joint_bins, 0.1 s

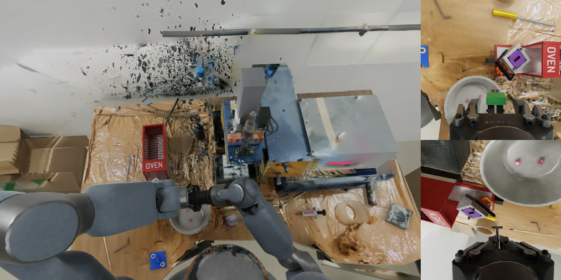R joints -47 76 0 117 156 30 73, 349 141 154, 11 83 -55, -96 -5 -27, 5. L joints 84 75 -55 -135 79 -31 -4, 338 140 199, 27 4 -96, 96 4 27, 56. Camera 48 24 1187, 47 -3 -88, -5 -100 1

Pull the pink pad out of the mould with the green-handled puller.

128 128 128 128 128 128 128 0 129 128 128 128 128 128 129 139
